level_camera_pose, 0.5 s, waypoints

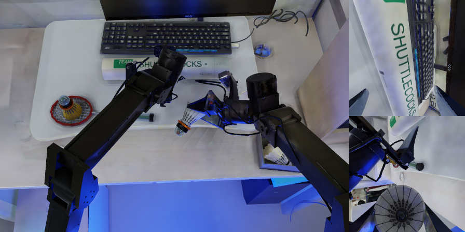R 52 721 359, -86 44 25, 45 89 -1, 57. L -30 764 516, 1 68 74, 7 -74 67, 87. Camera 909, 0 90 43, 100 1 0
R513680340414544525545589499057 L492691379501568574507426567087

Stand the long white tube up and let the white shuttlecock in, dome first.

R513680340414544525545589499015 L492694380499571570499430571087
